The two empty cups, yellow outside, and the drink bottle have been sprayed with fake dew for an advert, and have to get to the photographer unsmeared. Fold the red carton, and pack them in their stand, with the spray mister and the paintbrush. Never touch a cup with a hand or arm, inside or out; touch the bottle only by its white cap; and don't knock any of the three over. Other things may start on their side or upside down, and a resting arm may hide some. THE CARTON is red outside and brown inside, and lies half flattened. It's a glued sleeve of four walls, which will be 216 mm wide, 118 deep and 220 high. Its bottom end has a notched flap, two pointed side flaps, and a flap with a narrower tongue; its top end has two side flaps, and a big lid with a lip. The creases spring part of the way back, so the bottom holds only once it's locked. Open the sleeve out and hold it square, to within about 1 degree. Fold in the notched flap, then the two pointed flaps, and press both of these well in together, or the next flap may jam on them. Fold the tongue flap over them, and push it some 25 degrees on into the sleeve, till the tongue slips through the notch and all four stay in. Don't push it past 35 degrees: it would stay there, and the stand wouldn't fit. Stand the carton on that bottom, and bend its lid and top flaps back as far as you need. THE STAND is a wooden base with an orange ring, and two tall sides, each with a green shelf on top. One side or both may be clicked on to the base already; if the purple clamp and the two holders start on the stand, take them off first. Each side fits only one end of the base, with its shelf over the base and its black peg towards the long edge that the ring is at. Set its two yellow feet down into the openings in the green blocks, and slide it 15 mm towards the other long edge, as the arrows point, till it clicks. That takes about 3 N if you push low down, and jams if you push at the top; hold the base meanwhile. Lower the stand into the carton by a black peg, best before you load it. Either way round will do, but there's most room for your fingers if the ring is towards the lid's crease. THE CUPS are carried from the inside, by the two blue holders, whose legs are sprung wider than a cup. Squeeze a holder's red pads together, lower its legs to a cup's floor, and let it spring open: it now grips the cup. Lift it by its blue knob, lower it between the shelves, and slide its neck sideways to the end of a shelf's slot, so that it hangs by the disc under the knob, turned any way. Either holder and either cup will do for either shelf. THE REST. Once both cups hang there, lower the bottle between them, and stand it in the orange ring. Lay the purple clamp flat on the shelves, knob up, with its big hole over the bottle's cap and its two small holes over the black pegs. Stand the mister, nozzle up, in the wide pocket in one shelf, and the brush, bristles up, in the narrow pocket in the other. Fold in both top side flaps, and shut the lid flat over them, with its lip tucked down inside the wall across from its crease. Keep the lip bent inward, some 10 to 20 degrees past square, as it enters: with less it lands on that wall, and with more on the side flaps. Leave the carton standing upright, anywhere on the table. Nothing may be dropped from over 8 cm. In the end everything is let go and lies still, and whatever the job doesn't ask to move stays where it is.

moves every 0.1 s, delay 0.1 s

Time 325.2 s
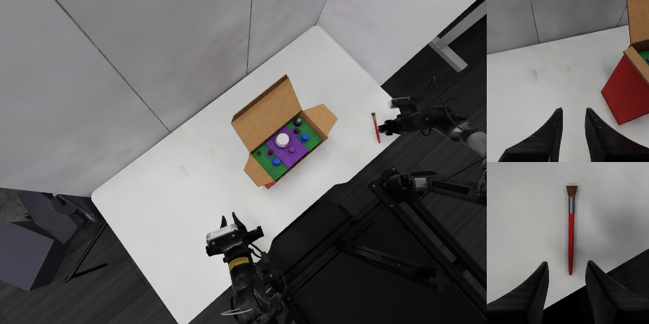C579 R637717326496598518600502510037 L490667247478566572594495534022

R504501501 L492508472
R503501501 L495508476500499501500
R503501501 L497507481501499501500
R503501501 L499506485
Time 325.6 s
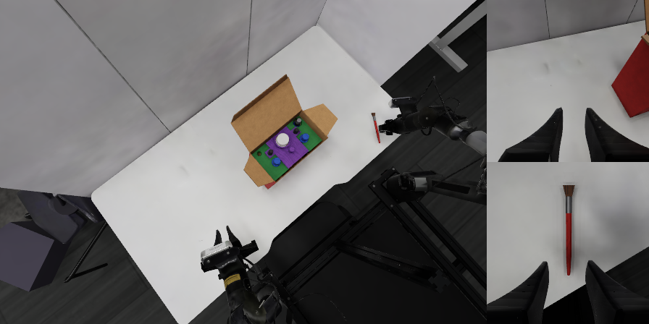C579 R638718327497598517600501509037 L487669238474566571593497536022

L499505488500499501500
L500504490
L501504492
L501504492501500500500
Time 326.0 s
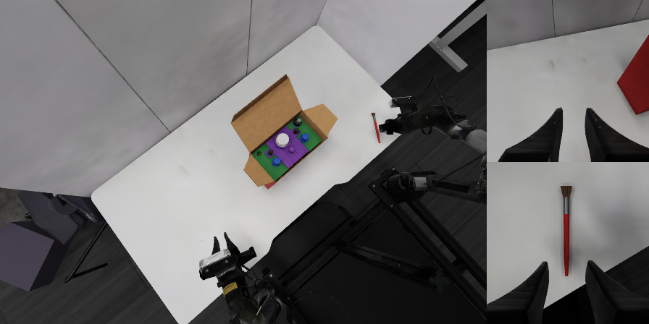C579 R638718327498598517600501509037 L485670234472565571592498538022

L502504492501500501500
L502504492
L502504495
L503503498
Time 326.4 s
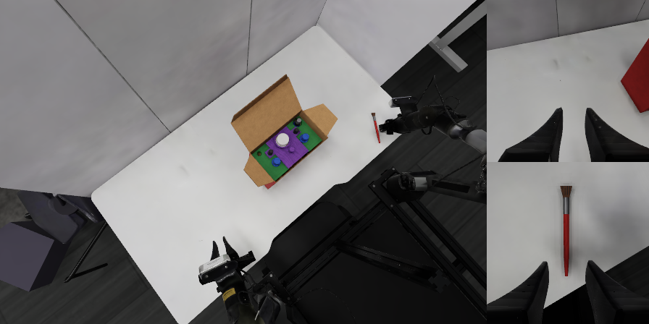C579 R639718327498599517600501509037 L484671231470564571592500539022

L504502499
L504502500
L504502500
L504502500
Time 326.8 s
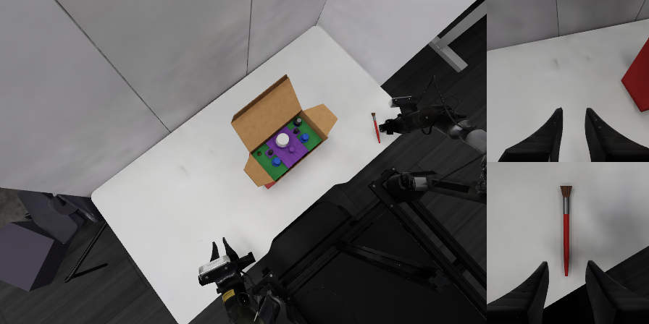C579 R639718327498599517600501509037 L484671231470564571592500539022

L503501500
L502501500
hold
hold
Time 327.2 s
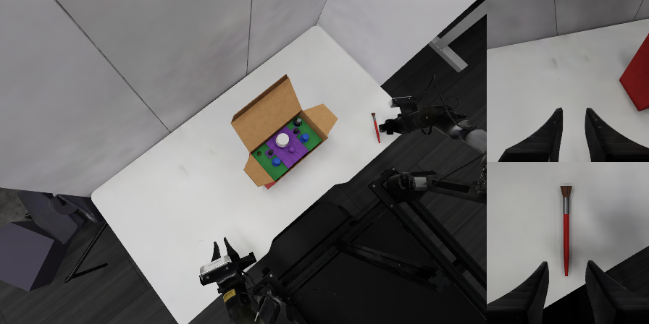C579 R639718327498599517600501509037 L485671231471564571592499538022

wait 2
R499504501
R499508501
R499518503
R498524505
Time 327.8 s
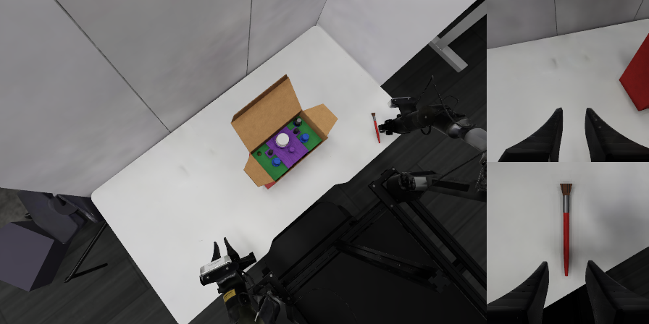C579 R639719327498599516600501509037 L485671231471564571592499538022

R498520504
R498518503
R498518503
R498518502
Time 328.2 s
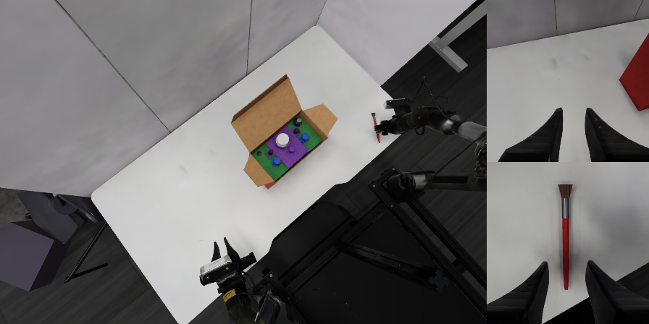C579 R639726328498599516600501508037 L485671231471564571592499538022

R498513501
R498511501
R499510500
R499510500
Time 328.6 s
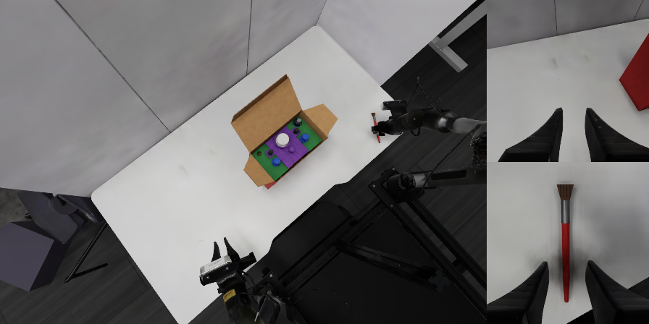C579 R638730329498599516600500508037 L485671231471564571592499538022

R499510500
R499509500
R498509500
R498506499
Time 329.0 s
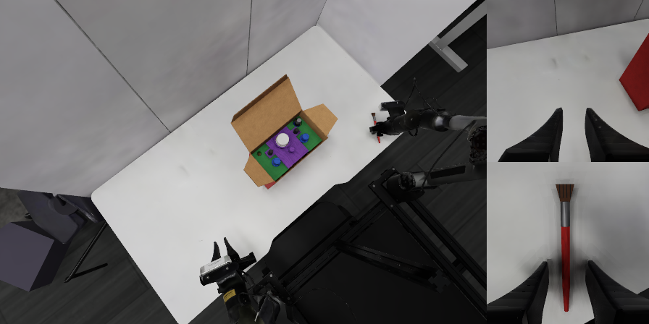C579 R638733330498599516600500508037 L485671231471564571592499538022

R499503499
R499502498
R499502498
R499502498
R499502498
R499501498501500500463
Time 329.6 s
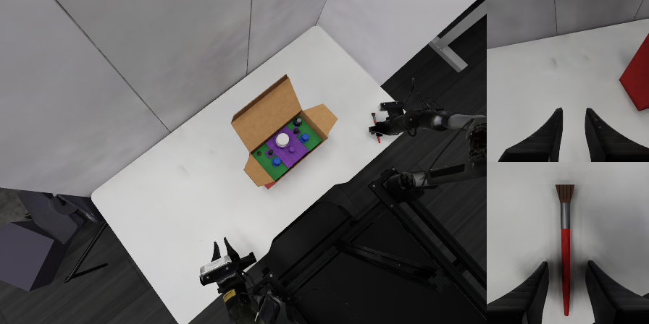C579 R638734330498599516600500508037 L485671231471564571592499538022

R499501498501500500463
R499502497501500500479
R500502497500500500494
R500502497500500500494
